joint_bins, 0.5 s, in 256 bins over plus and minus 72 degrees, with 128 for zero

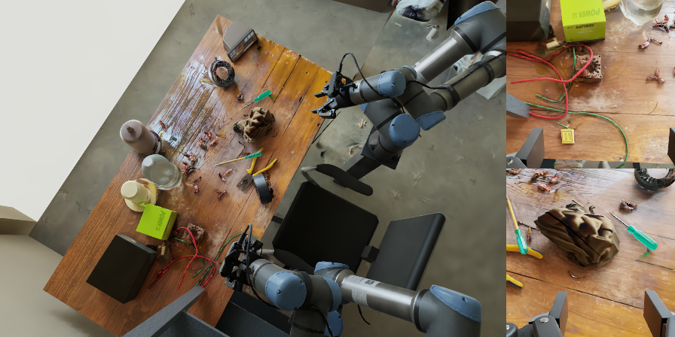R joints -31 -38 -138 -65 63 38, 348 -296 294, 61 14 -78, 23 -97 1, 58. L joints -77 -54 -111 -76 84 11, 371 307 425, 49 0 -87, 0 -100 0, 88. Camera 326 250 1440, 10 -20 -98, -90 -44 -1

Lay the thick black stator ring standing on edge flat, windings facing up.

158 128 111 140 111 143 168 128 128 128 128 128 128 255
